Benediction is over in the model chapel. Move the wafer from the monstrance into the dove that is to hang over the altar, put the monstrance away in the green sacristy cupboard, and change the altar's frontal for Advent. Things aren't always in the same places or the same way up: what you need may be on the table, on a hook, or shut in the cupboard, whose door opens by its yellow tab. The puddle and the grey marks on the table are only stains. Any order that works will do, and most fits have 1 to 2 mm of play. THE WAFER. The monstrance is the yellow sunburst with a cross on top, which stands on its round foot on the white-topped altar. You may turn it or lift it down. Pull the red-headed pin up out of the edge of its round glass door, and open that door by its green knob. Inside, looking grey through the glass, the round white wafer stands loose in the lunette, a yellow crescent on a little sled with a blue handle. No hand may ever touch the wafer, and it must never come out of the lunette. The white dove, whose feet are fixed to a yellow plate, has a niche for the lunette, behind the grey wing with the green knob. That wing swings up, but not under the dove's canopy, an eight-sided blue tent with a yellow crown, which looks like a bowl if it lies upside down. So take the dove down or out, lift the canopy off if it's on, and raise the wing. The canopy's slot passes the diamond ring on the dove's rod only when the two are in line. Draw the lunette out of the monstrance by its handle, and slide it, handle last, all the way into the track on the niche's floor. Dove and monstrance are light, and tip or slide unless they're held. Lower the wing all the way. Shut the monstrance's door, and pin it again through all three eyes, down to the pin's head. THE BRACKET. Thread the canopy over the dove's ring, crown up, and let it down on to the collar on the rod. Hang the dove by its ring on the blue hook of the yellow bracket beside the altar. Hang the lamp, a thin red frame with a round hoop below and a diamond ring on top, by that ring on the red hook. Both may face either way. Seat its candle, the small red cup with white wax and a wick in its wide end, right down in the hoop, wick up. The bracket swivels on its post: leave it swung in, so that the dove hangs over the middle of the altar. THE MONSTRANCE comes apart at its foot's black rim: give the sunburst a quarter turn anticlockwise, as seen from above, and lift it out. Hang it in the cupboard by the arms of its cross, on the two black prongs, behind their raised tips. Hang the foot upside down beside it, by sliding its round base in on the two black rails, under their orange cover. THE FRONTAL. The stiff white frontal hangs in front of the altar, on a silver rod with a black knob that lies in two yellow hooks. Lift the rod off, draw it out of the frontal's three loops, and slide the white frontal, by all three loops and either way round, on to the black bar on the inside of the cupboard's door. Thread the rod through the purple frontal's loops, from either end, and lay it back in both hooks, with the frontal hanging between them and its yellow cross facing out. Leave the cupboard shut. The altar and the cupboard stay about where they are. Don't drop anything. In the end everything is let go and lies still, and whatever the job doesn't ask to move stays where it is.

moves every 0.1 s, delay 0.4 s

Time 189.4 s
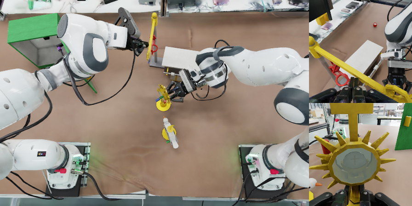C572 R505738333414537466464500593017e602615296 L489673371562571533545502411000e391596253

L536499512
L536498513498501498500
L536497514498501498500
L536497516497501498500
L535497517497500497500
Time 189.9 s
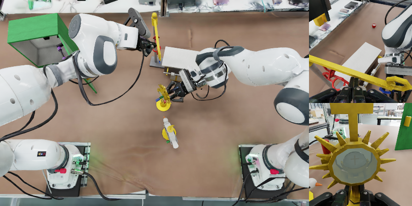C572 R505738333414537466464500593017e602615296 L497673371562571533545503411000e392596259

L535496518497500497500
L534496519498500497500
L535496520498500497500
L535495520498500496500
L534496521497500496500
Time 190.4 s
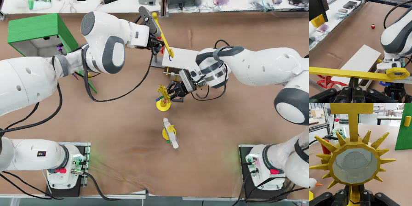C572 R505738333414537466464500593017e602615296 L505674373561572533544503410000e392597267

L532496523497500496500
L531496525498500497500
L530497526498500497500
L529497527498500497500
L527497528498500497500
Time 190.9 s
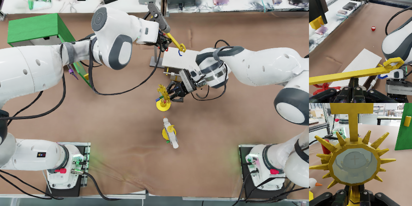C572 R505738333414537466464500593017e602615296 L513674377561572533544503410000e393599277

L525498528498499497500
L523498527497499498500
L521499526497499498500
L519499525497500499500
L517500525
